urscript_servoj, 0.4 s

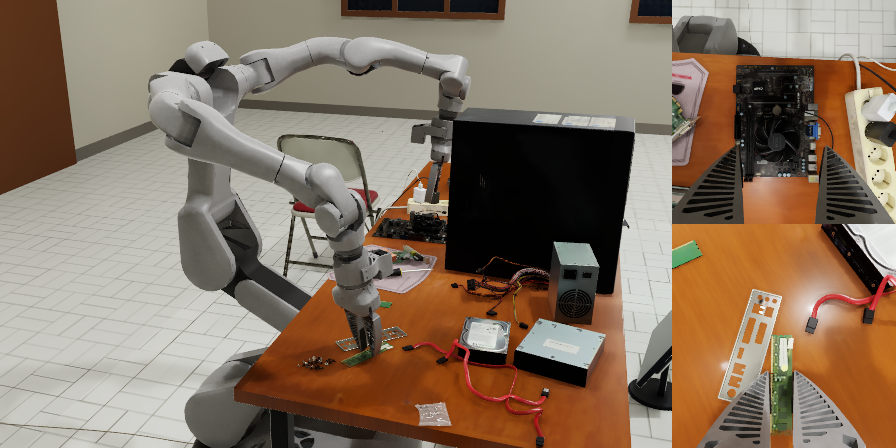R joints 16 -61 -124 -86 46 -35 47, 552 -336 18, 11 20 -97, 89 -46 1, 29. L joints -27 25 164 -38 73 -79 47, 497 447 125, -14 -1 -99, -6 100 0, 102. Camera 970 -1662 807, -33 88 -34, 94 35 0
servoj([0.2824, -1.0713, -2.1616, -1.4947, 0.8050, -0.6077, 0.8178]) # right
rq_move(194) # right
servoj([-0.4703, 0.4440, 2.8583, -0.6623, 1.2787, -1.3859, 0.8139]) # left
rq_move(38) # left

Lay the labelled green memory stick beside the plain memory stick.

servoj([0.2790, -1.0752, -2.1577, -1.4905, 0.8110, -0.5978, 0.8122]) # right
rq_move(193) # right
rq_move(37) # left
